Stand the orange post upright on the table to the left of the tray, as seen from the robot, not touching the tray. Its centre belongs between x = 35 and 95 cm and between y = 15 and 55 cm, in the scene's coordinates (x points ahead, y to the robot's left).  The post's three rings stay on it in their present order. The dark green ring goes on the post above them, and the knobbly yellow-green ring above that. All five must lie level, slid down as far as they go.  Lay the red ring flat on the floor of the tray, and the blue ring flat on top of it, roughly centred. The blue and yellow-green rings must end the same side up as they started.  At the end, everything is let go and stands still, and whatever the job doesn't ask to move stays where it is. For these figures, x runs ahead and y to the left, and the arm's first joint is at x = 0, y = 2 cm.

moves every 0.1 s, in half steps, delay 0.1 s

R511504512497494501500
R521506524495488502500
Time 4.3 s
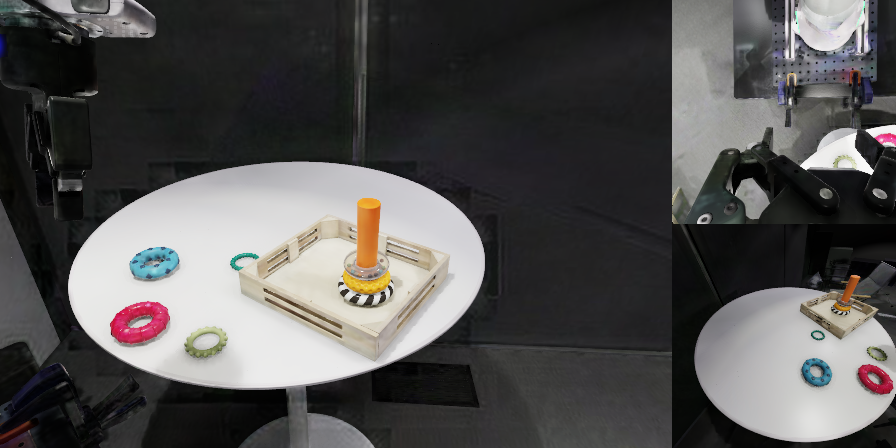C529 R432553344495594466434522572088e354463285

R543514553492472504500
R564520577487460506500
R587528604482446509500
R603536625477436511500
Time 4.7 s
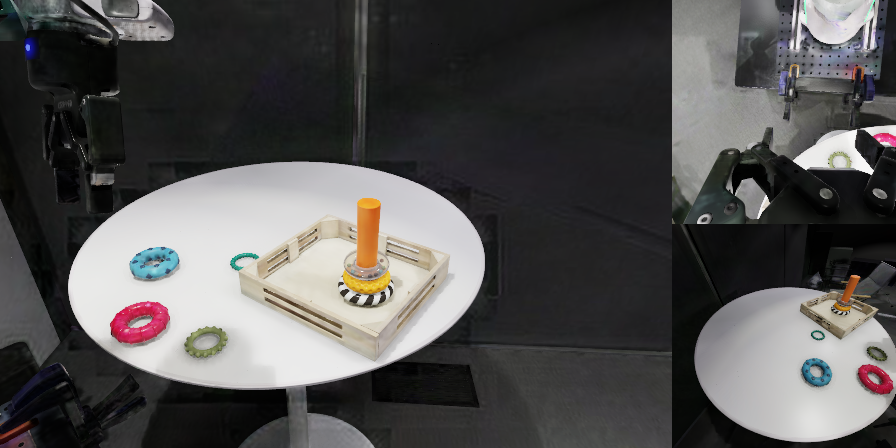C529 R438555352499593463424523560088e362460293

R615542639475430512500
R621546646472428514500
R624546649472428514500
R623544651474428514500
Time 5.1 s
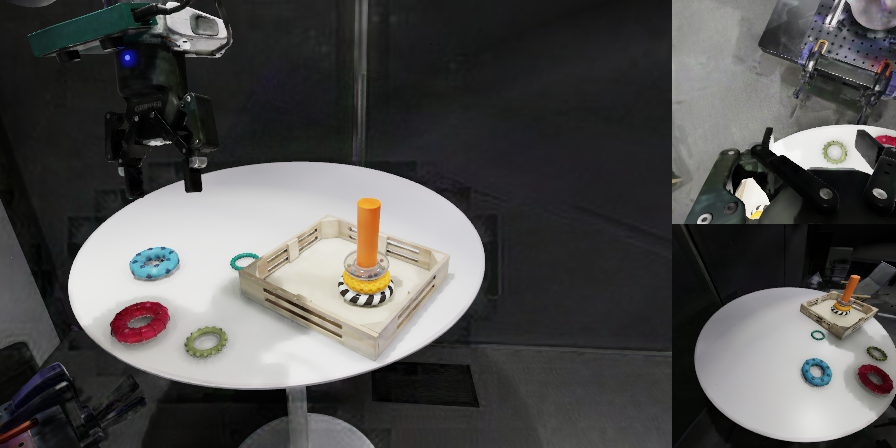C529 R452560368508589455408524532088e379456309

R623542651474430514500
R623540651476430515500
R624540649476428513500
R622538648475428512500
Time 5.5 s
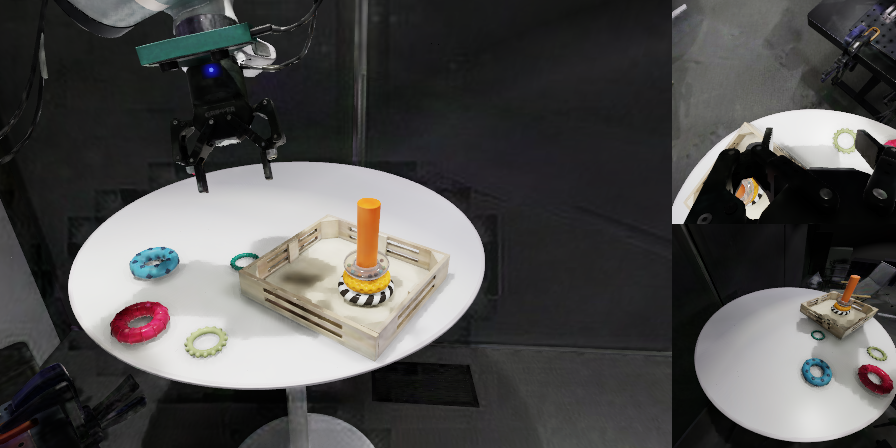C529 R468566389520584450402520494088e397460329

R621538646475430512500
R616538646475430512500
R609534637475436510500
R604530627475440510500
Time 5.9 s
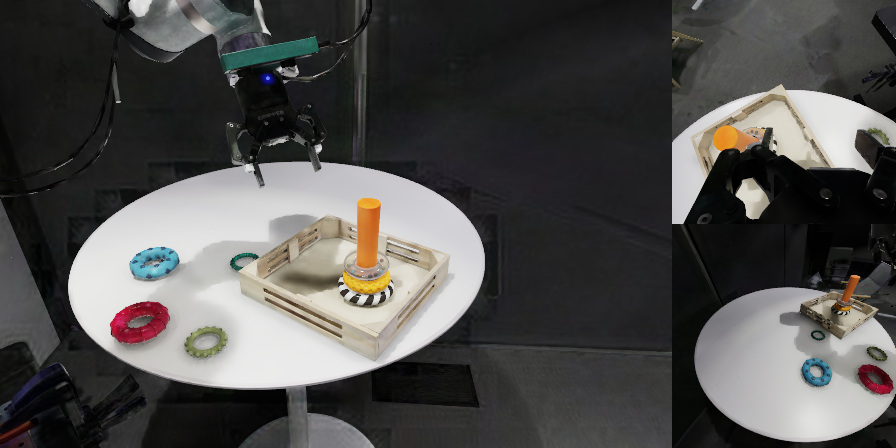C529 R485572409534581451410512457088e410470344

R590524607478448507500
R576518592481456506500
R559512569485468506500
R546504552488476504500
